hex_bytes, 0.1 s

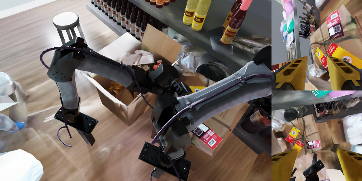R 379 442 269, 42 87 24, 49 0 -87, 93. L 209 590 378, 84 55 3, -52 81 -28, 44. Camera 1094, 0 82 58, 100 0 0

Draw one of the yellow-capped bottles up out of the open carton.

8008008008008008000007A27D37A87D47C7775873
